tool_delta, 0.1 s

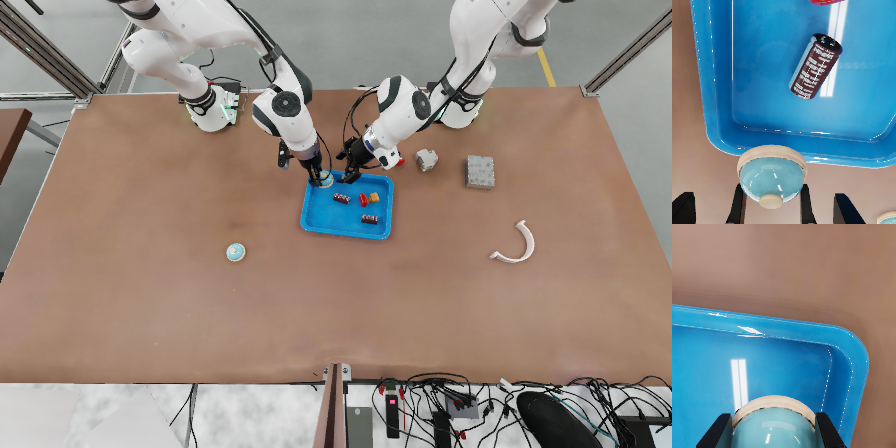R -72 829 465, 14 99 0, -1 0 100, 55. L -1 785 467, -57 82 -1, 2 0 -100, 88. Camera 948, -1 94 33, 100 1 0

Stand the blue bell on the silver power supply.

R498501496500503500460 L500500500500500500500
